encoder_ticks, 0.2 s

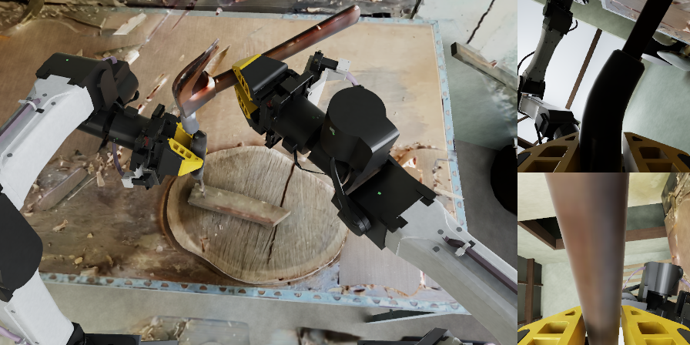R joints 38 82 66 17 -8 95, 360 4 385, 69 72 1, -7 7 -100, 21. L joints -12 114 98 -91 75 -98, 304 81 252, -27 -93 -26, 90 -14 -41, 23. Camera 41 -31 805, 39 2 -92, 2 -100 -1
2480,2985,2801,2238,1955,3133,21,1914,3339,3159,1009,2898,935,23

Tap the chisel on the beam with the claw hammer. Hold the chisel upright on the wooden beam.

2479,2983,2806,2240,1954,3132,0,1916,3341,3159,1009,2885,938,0
